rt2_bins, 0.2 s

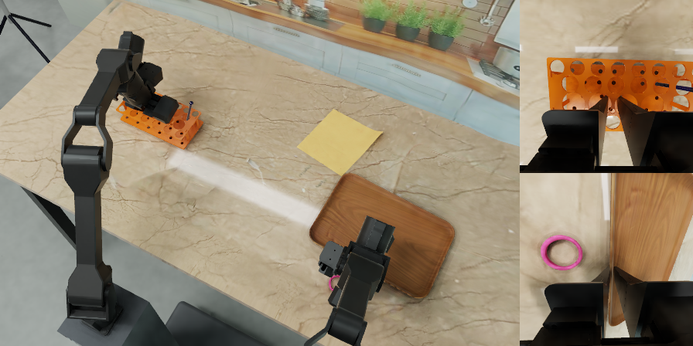R 340 -231 24, 43 -3 -90, 90 -7 43, 4. L 485 414 50, 25 0 -97, -2 -100 -1, 10. Camera -89 -191 1036, 46 23 -86, 45 -89 0

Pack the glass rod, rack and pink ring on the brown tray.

0 125 141 128 128 127 153 255 128 128 128 128 128 128 255
